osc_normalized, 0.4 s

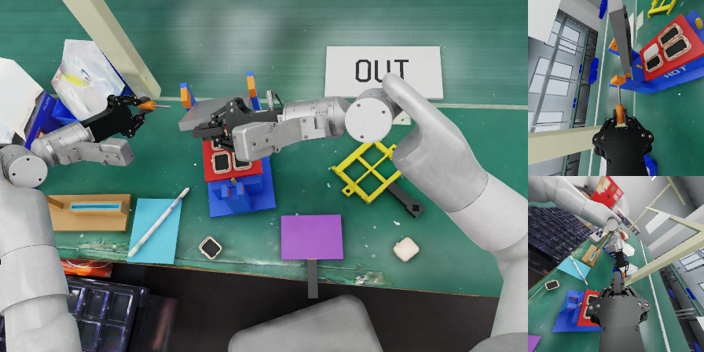R 467 -5 305, 39 88 -29, 76 -13 64, 14. L 649 125 180, 44 -80 -40, -56 11 -82, 15. Camera 142 -60 857, 37 0 -93, -31 -94 -12

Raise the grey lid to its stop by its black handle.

[0.420, -0.074, 0.248, 0.085, 0.487, 0.002, 0.76, 0.001, 0.001, 0.004, 0.000, 0.000, 0.000, 1.00]
